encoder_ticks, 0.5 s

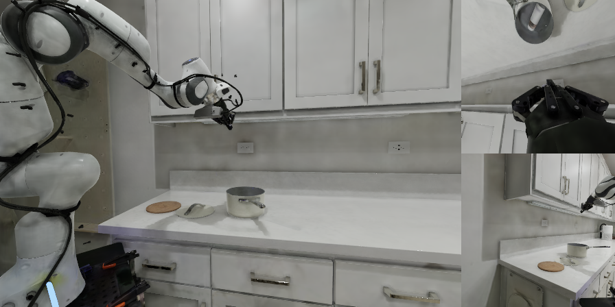R joints 68 -24 -60 -123 -19 158 -4, 655 61 435, 71 26 -66, -33 94 2, 0. Camera 94 -683 356, 60 80 -5, 80 -60 -2
2821,1778,1369,651,1836,3841,2000,0

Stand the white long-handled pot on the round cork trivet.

2878,1767,1258,643,1860,3792,1907,15
